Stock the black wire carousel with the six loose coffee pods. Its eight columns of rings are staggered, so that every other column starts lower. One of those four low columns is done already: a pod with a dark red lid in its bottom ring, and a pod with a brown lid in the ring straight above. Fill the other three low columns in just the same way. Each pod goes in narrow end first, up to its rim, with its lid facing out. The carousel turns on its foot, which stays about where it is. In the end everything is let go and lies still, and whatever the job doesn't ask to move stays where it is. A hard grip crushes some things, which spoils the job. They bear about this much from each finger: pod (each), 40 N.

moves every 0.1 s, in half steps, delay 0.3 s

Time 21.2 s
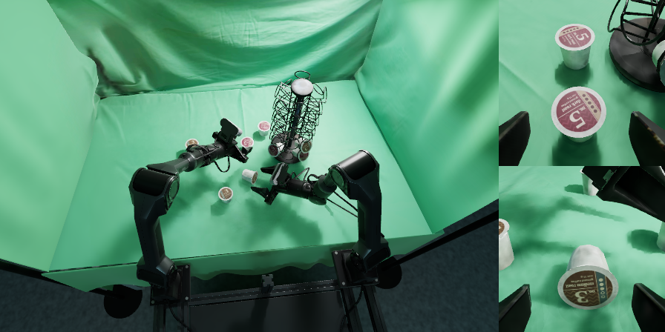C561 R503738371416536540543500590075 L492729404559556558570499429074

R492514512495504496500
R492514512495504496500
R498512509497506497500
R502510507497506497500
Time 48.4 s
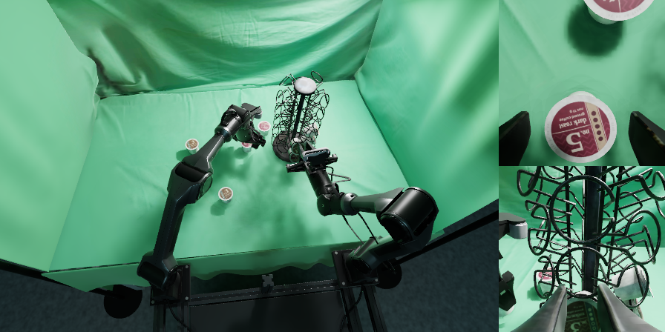C561 R540703384477516596597499523019 L495737409512597520588499453074

R500500500500500500495
R500500500500500500495
R500500500500500500495
hold
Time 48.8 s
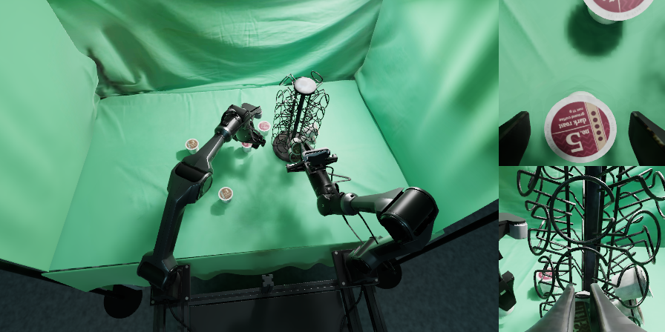C561 R540703384477516596597499523008 L495737409512597520588499453074

hold
hold
L500500500500500500495
L500500500500500500495
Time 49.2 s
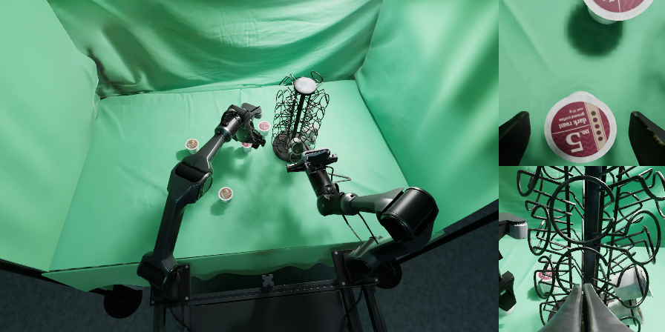C561 R540703384477516596597499523000 L495737409512597520588499453074

L500500500500500500492
L500500500500500500492
L500500500500500500492
L500500500500500500492
L500500500500500500492
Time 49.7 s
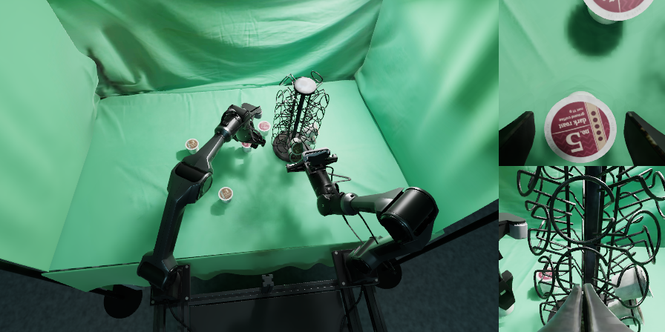C561 R540703384477516596597499523000 L495737409512597520588499453063

L500500500500500500492
L500500500500500500492
L500500500500500500492
L500500500500500500492
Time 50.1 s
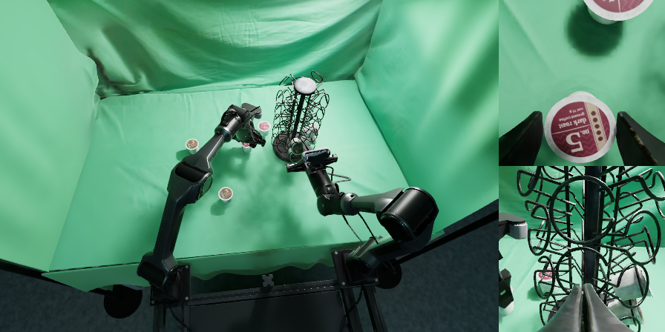C561 R540703384477516596597499523000 L495737409512597520588499453052

L500500500500500500495
L500500500500500500495
R496502520 L500472500507500498506
R492504540 L500446497512500495500
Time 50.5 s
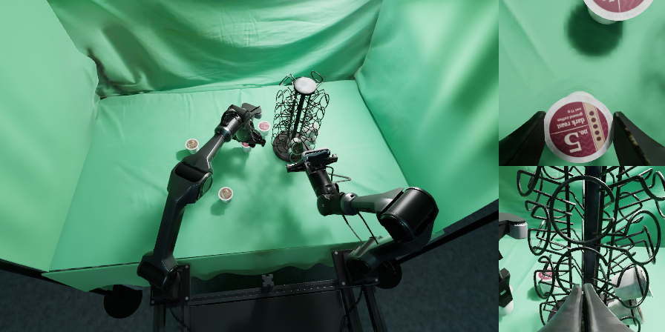C561 R540703384477516596597499523000 L495737409512597520588499453049

R487508552 L506428500525502487500
R486512554 L513420506534506482500
R495512543498496499500 L522446511541510480500
R503510534498492499500 L529474512542514478500
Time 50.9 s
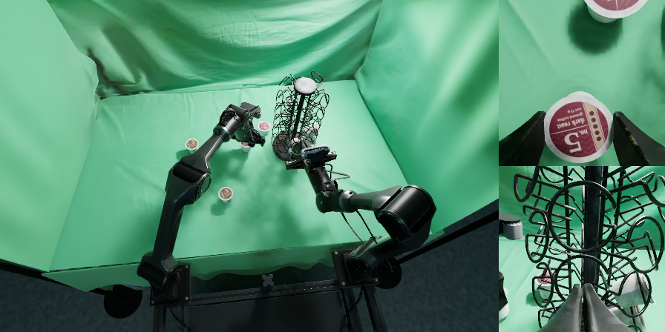C561 R539702388477515596597499523000 L495731408514596524588499453049

R513510522498484499500 L532494506538512480500
R518508516498480499500 L530502505534510482500
R519510511497476500500 L527500499534508482500
R522512508497476500500 L525496498534508482500
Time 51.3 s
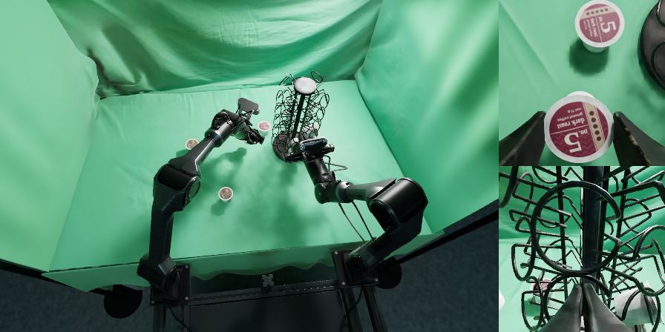C561 R540703394474514596597499526000 L497726409526587543586500448049

R522510508497476500500 L521492494534506482500
R520510507498476499500 L519490490534506482500
R516508509498478499500 L516490485531504482500
R512506510499478502500 L514488481531506482500
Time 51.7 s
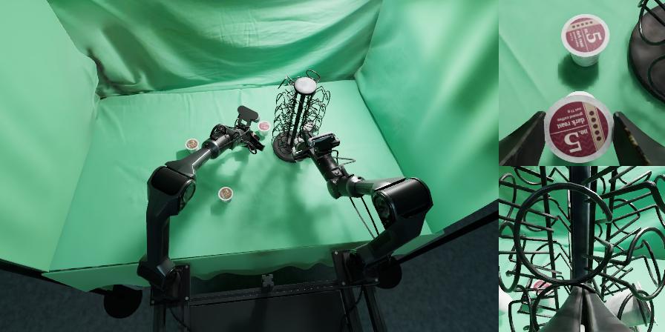C561 R544703397463514592593500538000 L499729408535576555584501445049

R510502513500482503500 L514486475531506482500
R508500512500484503500 L514484472531508479500
R506500508500488503500 L520482467532510478500
R506502505499492502500 L524480463531512476500
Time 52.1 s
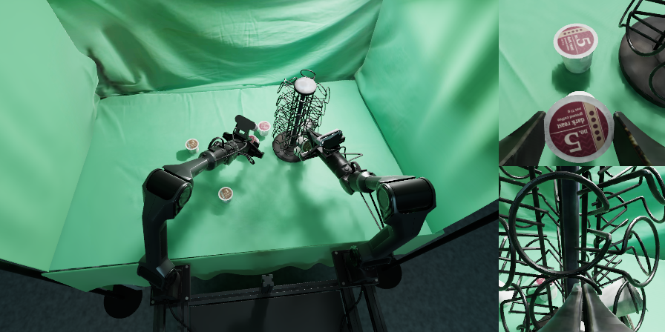C561 R547704398453516587588500548000 L500729404542563565583503444049

R507502498 L532476459529516475500
R507500492 L537472458528516474500
R512498484 L545470457528518474500
R512496476502502501500 L547472461525518474500
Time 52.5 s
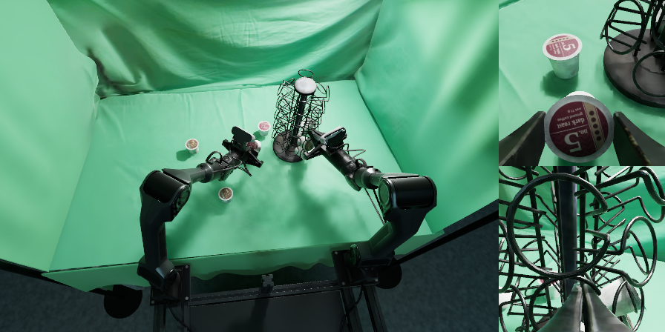C561 R548704398448516584585500552000 L501729399551548571580503441049

R512496476 L542480467520516480500
R512494476 L536488473514514483500
R515492479 L530494478509512487500
R513492479 L527494481506510490500
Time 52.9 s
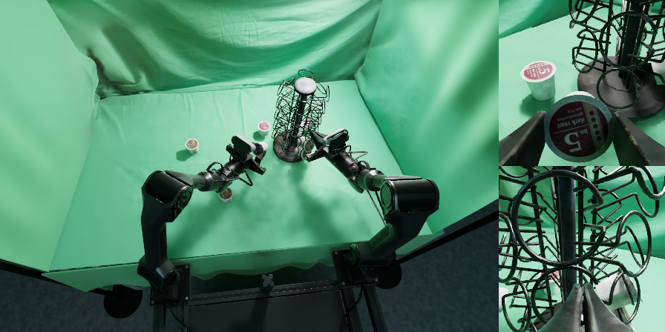C561 R549704395449517584585500552000 L507724393562530572576501435049

R510494479 L524496481505510491500
R509496481 L524498481505510491500
R510496482 L524498481505510491500
R510496482 L524498481505510491500
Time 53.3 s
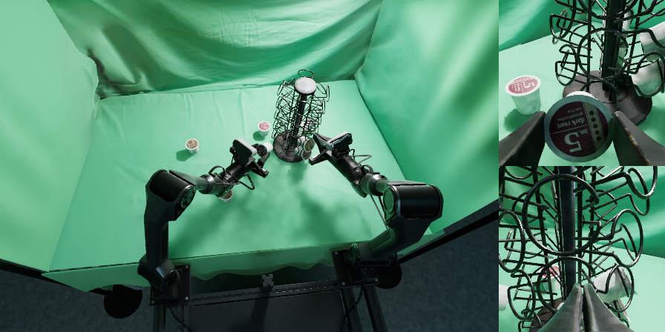C561 R552703392450516585586499551000 L510723391566523571573500432049

R507496485 L520500483504508493500
R504496490 L516500487501506496500
R501496496 L512502489
R500496497 L511504491
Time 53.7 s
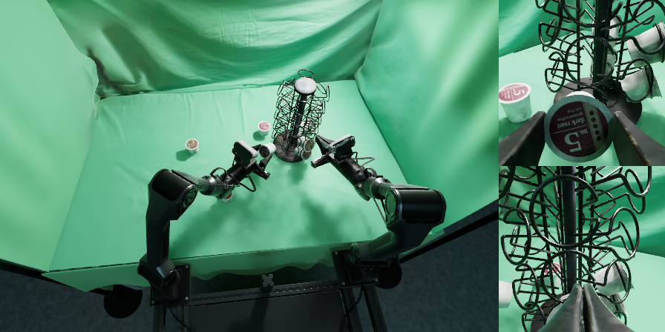C561 R553703390450516585586499551000 L512722390569518570571500430049

R500498497 L511504491
L511504491
L509502492
L505502497
hold
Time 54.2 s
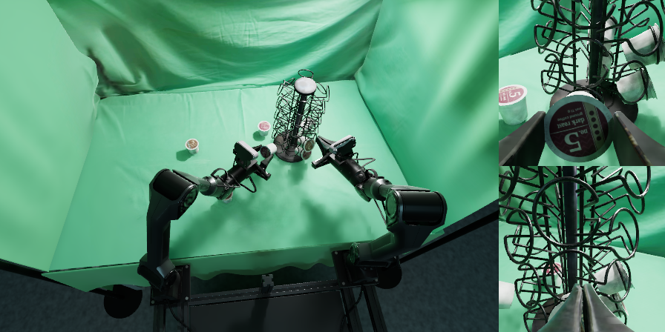C561 R553702390449516585586500551000 L513722389570518569570499429049

hold
hold
hold
L495506512500502500500
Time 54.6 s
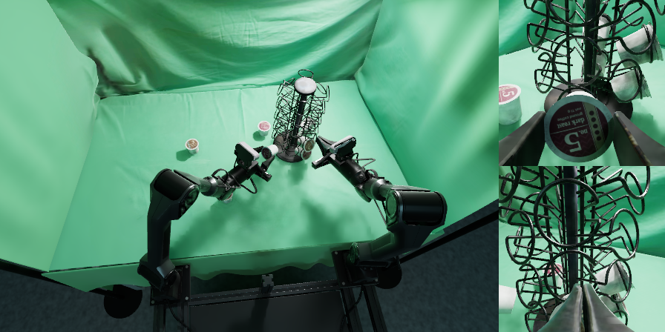C561 R553702389449515585586500552000 L513723389571518568570499428049

L490512521499506502500
L500512524
L510506525501504498500
L510502519
L508502515
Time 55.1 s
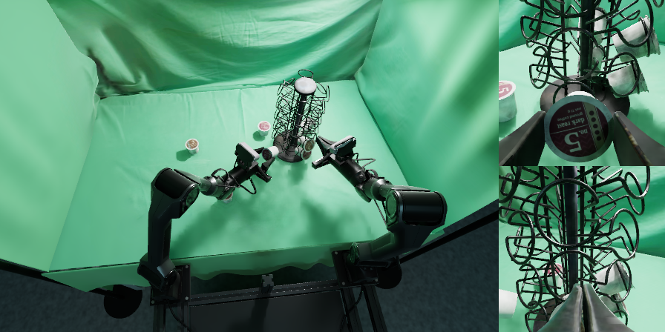C561 R553702389449515585586500552000 L513725389573519566567498426049

L508502515
L508500515
L508498512
L508498512
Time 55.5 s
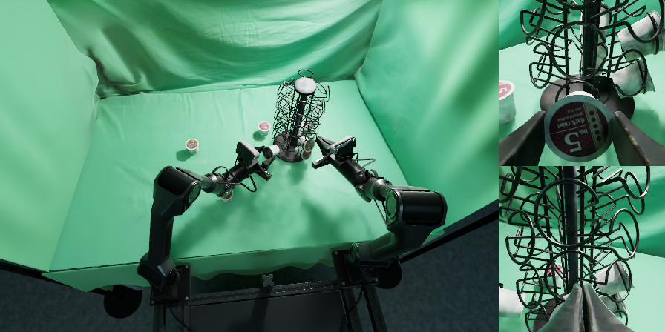C561 R553702389449515585586500552000 L515726391574519565567498425049

L509498511503500500500
L509500511
L509502511
L511500512
